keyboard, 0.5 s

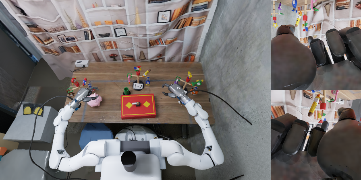R 202 1092 586, -63 68 38, 8 54 -84, 33, tips -39 -143 234, -37 -184 234, -9 -140 134, 11 -142 126, 27 -153 114. L -335 1087 557, 77 58 26, -2 -39 92, 39, tips -42 145 229, -42 194 229, -13 148 138, 9 151 137, 24 157 120. Camera 1416, -2 88 47, 100 2 0

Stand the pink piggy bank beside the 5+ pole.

R> d29 r4 s11 k1 e2 j4 z2 L> x1
